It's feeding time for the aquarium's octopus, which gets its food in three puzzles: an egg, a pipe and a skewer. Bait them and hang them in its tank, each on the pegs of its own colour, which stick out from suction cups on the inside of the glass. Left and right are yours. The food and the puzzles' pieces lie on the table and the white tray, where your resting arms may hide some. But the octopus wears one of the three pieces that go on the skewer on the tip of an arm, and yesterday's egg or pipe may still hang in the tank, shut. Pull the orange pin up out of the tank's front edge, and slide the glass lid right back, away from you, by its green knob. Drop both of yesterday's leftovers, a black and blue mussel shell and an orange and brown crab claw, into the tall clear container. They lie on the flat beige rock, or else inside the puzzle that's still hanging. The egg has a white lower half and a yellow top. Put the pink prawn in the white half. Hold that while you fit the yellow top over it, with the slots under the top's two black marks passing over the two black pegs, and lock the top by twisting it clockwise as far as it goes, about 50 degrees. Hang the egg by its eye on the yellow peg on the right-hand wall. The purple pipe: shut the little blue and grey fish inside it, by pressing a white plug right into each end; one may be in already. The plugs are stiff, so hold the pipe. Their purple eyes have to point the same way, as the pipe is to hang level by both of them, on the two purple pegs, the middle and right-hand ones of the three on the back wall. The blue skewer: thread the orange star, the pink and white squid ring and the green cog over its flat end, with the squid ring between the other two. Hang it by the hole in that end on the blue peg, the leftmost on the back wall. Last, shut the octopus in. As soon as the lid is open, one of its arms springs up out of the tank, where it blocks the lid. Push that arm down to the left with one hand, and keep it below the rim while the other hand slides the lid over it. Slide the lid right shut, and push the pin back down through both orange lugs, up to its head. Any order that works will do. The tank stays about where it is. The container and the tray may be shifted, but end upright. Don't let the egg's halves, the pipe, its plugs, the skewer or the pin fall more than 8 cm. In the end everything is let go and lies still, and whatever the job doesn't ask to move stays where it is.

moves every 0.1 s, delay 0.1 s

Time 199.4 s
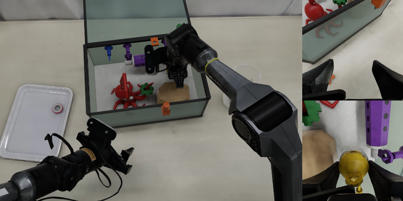C567 R513689360500597524493476597051 L473689300541577549581494442073

R511507507 L502499502502505503500
R511507507 L503499502
R508506505 L504498503
R505506504 L504498503
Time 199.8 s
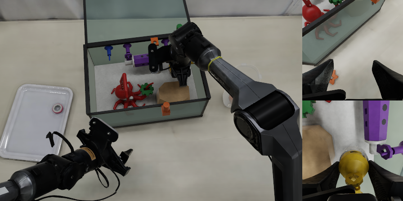C567 R515690361500597524493476597051 L473689300540578548578498437073

R504506503 L504498503
R503506503 L503498502
R503505503 L502499501
R503505503
